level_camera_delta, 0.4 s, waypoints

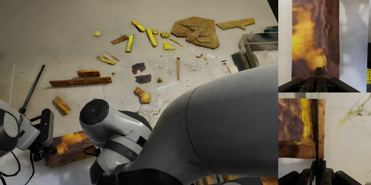R -85 727 88, 4 99 -13, 96 0 28, 17. L -327 714 99, 23 95 -20, 24 -25 -94, 0. Camera 772, 0 90 43, 100 0 0

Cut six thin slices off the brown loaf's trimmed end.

R501497501500500500483 L502510513502499497499
